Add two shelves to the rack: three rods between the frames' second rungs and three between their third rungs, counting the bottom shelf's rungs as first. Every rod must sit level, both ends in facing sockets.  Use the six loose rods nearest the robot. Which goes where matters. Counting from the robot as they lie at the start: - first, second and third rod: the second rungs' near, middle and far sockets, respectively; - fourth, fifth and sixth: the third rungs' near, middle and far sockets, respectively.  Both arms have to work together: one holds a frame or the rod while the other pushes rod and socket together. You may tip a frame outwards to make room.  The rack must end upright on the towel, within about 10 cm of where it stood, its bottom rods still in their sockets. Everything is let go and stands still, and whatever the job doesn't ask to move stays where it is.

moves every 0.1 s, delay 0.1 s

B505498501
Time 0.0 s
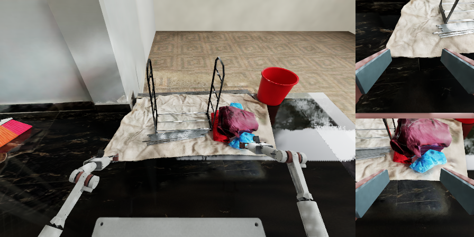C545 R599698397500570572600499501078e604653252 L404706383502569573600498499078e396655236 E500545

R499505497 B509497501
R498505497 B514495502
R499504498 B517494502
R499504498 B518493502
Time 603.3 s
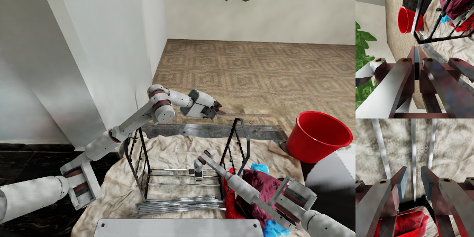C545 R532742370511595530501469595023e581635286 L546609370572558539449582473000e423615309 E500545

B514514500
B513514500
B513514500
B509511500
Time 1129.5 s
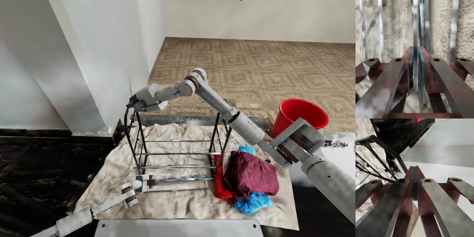C545 R443618386430557543452418529000e572611322 L458756369526584547504548412008e385653268 E500545

R497504503
R494508506
R494509507e483511489
R494509506e481514486
R493508503
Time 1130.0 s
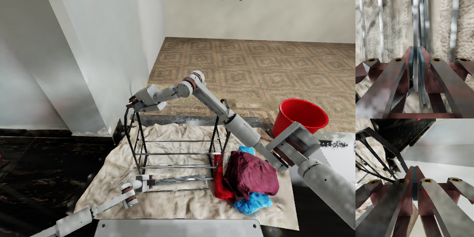C545 R441622389430557543451418529000e569613320 L458756369526584547504548412008e385653268 E500545

R495506503
R496506503
R497506503e488508490
R498506502e486510489
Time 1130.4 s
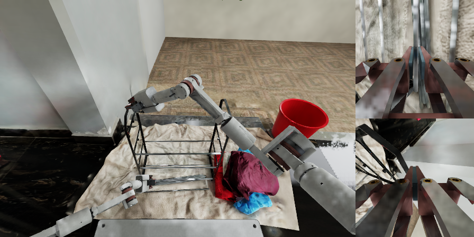C545 R439624391430556544451418528000e566615318 L458756369526584547504548412008e385653268 E500545

R497506500
R498505501
R498504502
R498503501
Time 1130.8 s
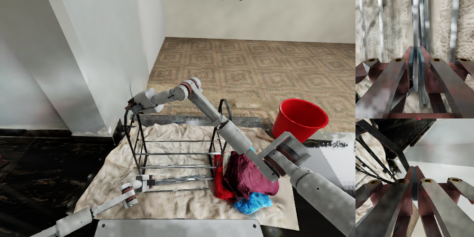C545 R439626391430557543452418529000e563618315 L458756369526584547504548412008e385653268 E500545

R500503500e493505493
R501504500e493507492
R500504498
R501504499
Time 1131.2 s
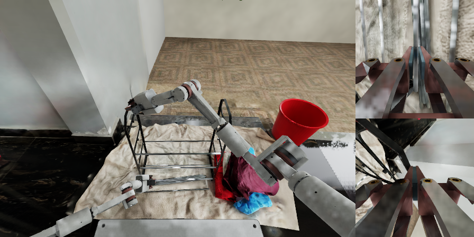C545 R438627392429556543452417529000e562619313 L458756369526584547504548412008e385653268 E500545

R501504499
R500503499
R501503499
R502505499
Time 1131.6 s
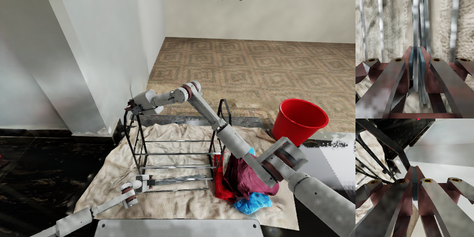C545 R438627391429555543453417529000e562620312 L458756369526584547504548412008e385653268 E500545

R502505499e496505495
R502506499e496505494
R502506498
R502505499
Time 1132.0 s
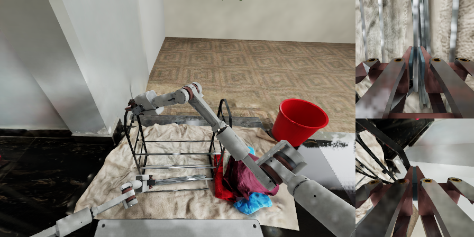C545 R439627391428554544454416528000e561622311 L458756369526584547504548412008e385653268 E500545

R501504499
R501504499
R501504500
R501504499
R501504499
R501504499
R501504499
R501504499
R501504499
R501504499
R501504499
R501504500
R501504500
R501504499
R501504499 L500501500
R501504499 L501503501
R501504499 L501503502500500499500
R501504499 L501502502
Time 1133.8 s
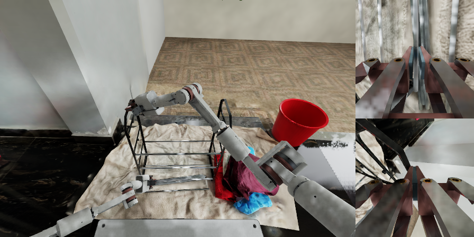C545 R439627391428554544454416528000e561622311 L458757369526584547504548412008e385653268 E500545

R501504500 L500503502500501499500
R501504500 L500503502
R501504499 L500502502
R501504499 L501503501500500499500
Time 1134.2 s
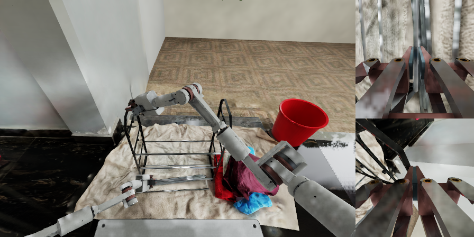C545 R439627391428554544454416528000e561622311 L458758370527584547503548412008e385653269 E500545

R501504499 L501503501
R501504499
R501504499
R501504499
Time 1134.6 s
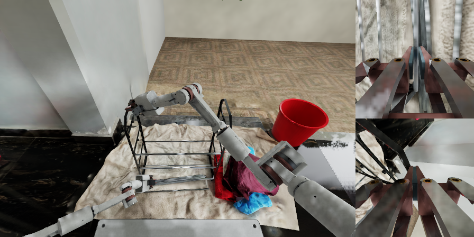C545 R439627391428554544454416528000e561622311 L458758370528584547504548412008e386653270 E500545

R501504499
R501504499
R501504500
R501504500
R501504499
R501504499
R501504499
R501504499
R501504499
R501504499
R501504499 L500501501500501499500
R501504499 L500502502
R501504500 L500502503
R501504500 L500503502
R501504499 L499502501
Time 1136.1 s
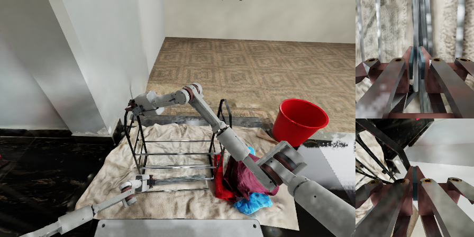C545 R439627391428554544454416528000e561622311 L458759371529583547503548412008e386652271 E500545

R501504499
R501504499
R501504499
R501504499
R501504499
R501504500
R501504499
R501504499
R501504499
R501504500
R501504499
R501504499
R501504499 L500500502500501499500
R501504499 L500500503
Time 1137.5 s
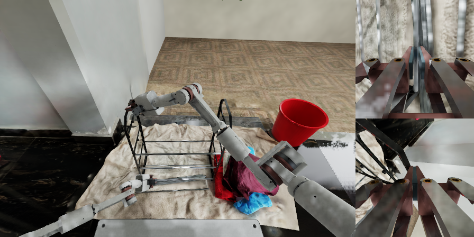C545 R439627391428554544454416528000e561622311 L459759371530583547503548412008e386652272 E500545

R501504499 L499500503
R501504500 L500500503500501500500
R501504500 L500500503
R501504499 L500500503
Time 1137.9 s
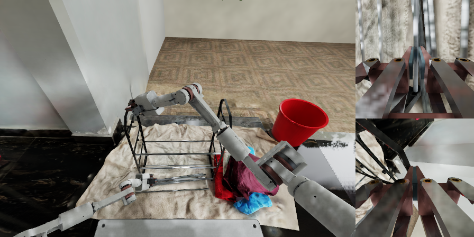C545 R439627391428554544454416528000e561622311 L459759373531583546502548412008e385652273 E500545

R501504499
R501504499
R501504499
R501504499
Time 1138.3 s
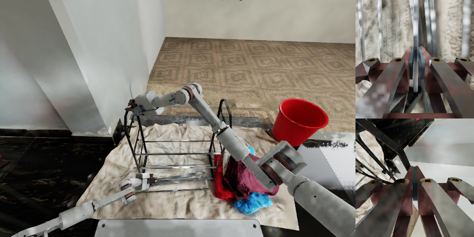C545 R439627391428554544454416528000e561622311 L459759373531583546502548412008e385651274 E500545

R501504499
R501504499
R501504499
R501504499
R501504500
R501504499
R501504499
R501504499
R501504499
R501504500 L499499499
R501504500
R501504499 L499499500
R501504499
R501504499 L498499500
R501504499
R501504499
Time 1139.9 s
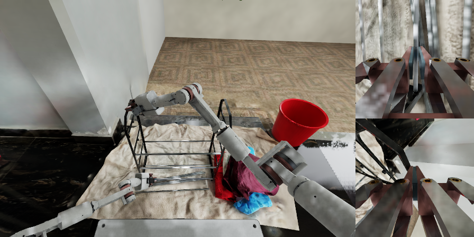C545 R439627391428554544454416528000e561622311 L458759373531583546502548412008e384651274 E500545

R501504500
R501504499
R501504499
R501504499
R501504499
R501504500
R501504499
R501504499
R501504499
R501504499
R501504500
R501504499
R500500500
R498496501
R498492502
R498489501
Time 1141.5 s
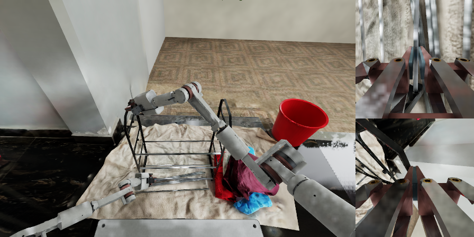C545 R439627391429556543452417529000e561621312 L458759373531583546502548412008e384651274 E500545

R498489501
R502489499500500500534
R507488498500500500534
R507487498500500500528
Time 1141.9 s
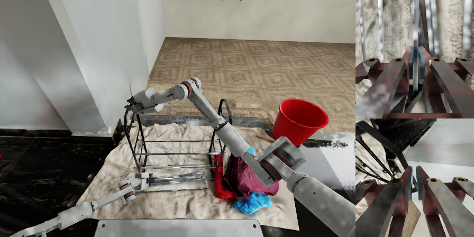C545 R440624391430557543451418530025e560619313 L458759373531583546502548412008e384651274 E500545

R507488498500500500509
R505491498e498501498
R508496496e499504496
R510499493500499499500
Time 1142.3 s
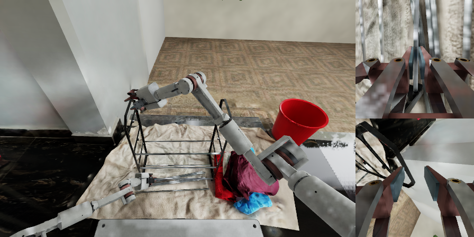C545 R442619390430557543451418529034e562619313 L458759373531583546502548412008e384651274 E500545

R512499493
R512499493500500498500
R512500493
R512499493501500499500
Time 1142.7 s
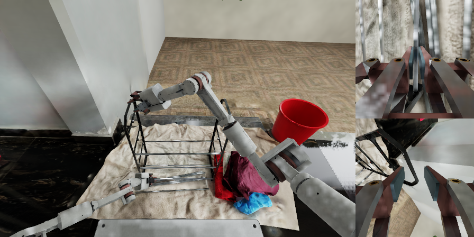C545 R447619386431559542449419529034e564621313 L458759373531583546502548412008e384651274 E500545

R513500493501500498500
R508500496e500505495
R507500496e499506494
R509501492500499499500
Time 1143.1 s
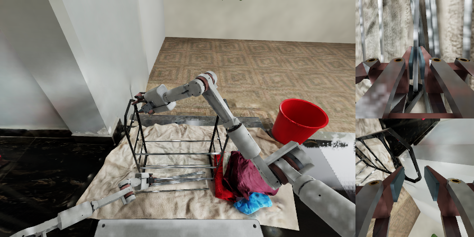C545 R451619384432560543447420528034e567623312 L458759373531583546502548412008e384651274 E500545

R511501491
R511501492501500498500
R512502492
R512501492500499498500
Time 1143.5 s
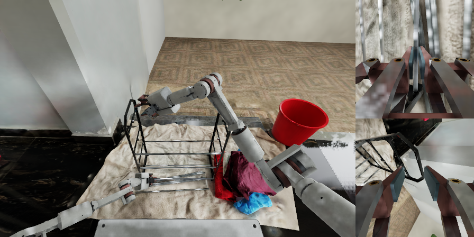C545 R456620380433561543445421527034e569625311 L458759373531583546502548412008e384651274 E500545

R512502492500499498500
R510501494501500498500e501506495
R510502493e500506494
R510500491500500499500
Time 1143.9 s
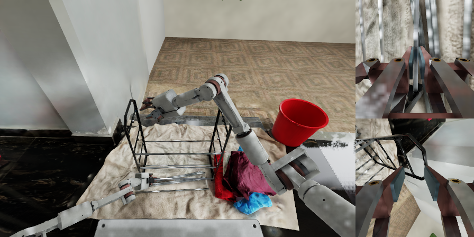C545 R461621377435563543443422526034e571627310 L458759373531583546502548412008e384651274 E500545

R511501492500499498500
R511501492501499498500
R512502492501500498500
R512502492501500498500
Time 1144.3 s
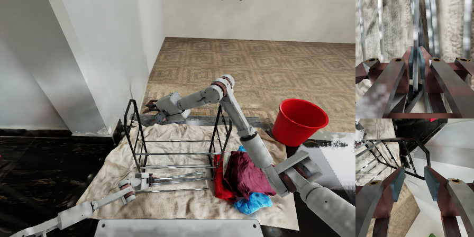C545 R466621373436564543440424525034e574628308 L458759373531583546502548412008e384651274 E500545

R511501492500500498500
R510501493e500505495
R510501494501499498500e500506494
R511503492
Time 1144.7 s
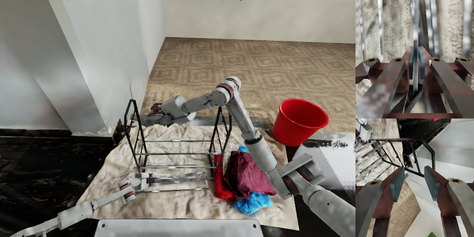C545 R470622370438566542438426525034e576630307 L458759373531583546502548412008e384651274 E500545

R511503492501500498500
R512504493500500497500
R511503493
R511503493501499498500
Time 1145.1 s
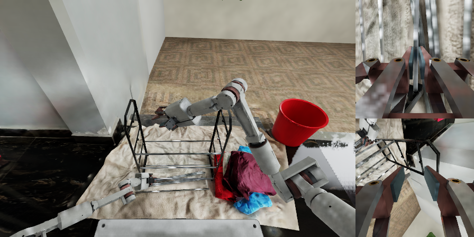C545 R475623367440567543436427524034e578632306 L458759373531583546502548412008e384651274 E500545

R512503493
R509502495501500499500
R508505496500500498500
R509508496500499497500e502505495
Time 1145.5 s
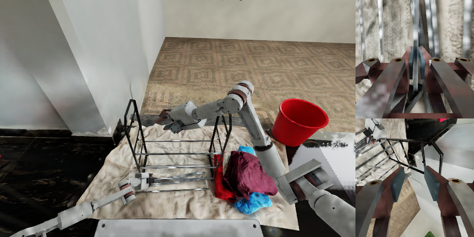C545 R479625365441569543434429523034e581633305 L458759373531583546502548412008e384651274 E500545

R510509497501499497500e504506494
R510509496501500497500
R511509496
R511510496501499497500
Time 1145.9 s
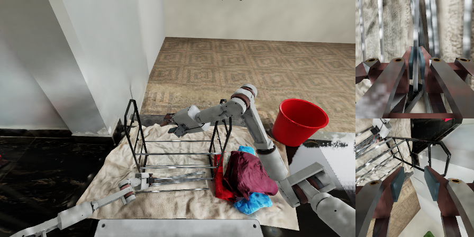C545 R483628363444571543431431522034e583635303 L458759373531583546502548412008e384651274 E500545

R511510496501499497500
R507506498
R507507498500500498500
R508510497500499497500
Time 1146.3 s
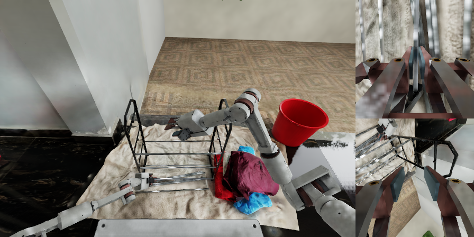C545 R487632362446572543428434521034e586636302 L458759373531583546502548412008e384651274 E500545

R509511498501499497500
R510511498501500497500
R510511497500500497500
R509511498500499497500
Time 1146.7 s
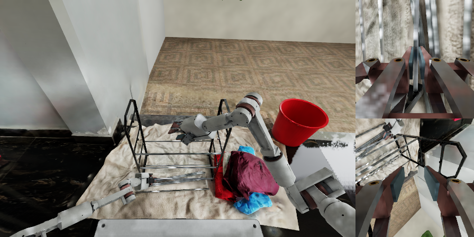C545 R491636361449574544425437520034e589637300 L458759373531583546502548412008e384651274 E500545

R509511498501499497500
R509509498
R509510498501500498500
R509511498501499497500
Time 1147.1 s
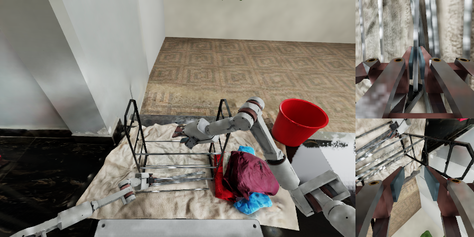C545 R495641360451575544423439518034e593638299 L458759373531583546502548412008e384651274 E500545

R509511497500499497500
R510511497500500497500
R510510497501499497500
R510511498501499497500
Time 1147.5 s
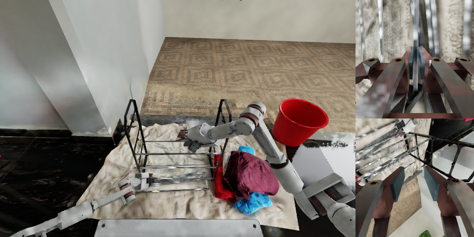C545 R499645359454577544420443516034e596639297 L458759373531583546502548412008e384651274 E500545

R510511498501500497500
R508509498501500497500
R508509498500499497500
R509510498500499497500
